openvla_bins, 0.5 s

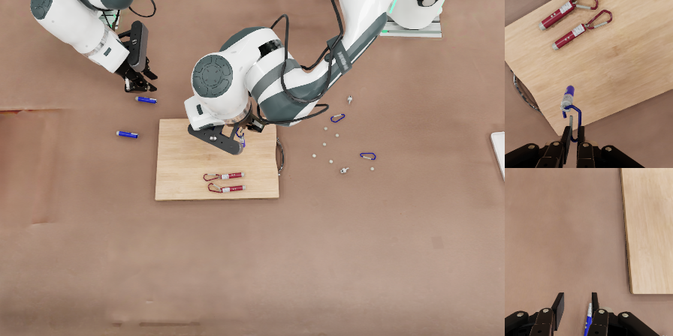R -279 -238 1078, 41 27 87, 0 95 -30, 34. L -25 -112 966, 9 11 99, -89 -45 13, 12. Camera 1030, 0 -32 -95

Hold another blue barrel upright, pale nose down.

119 132 129 131 96 163 98 133 140 131 129 106 58 0
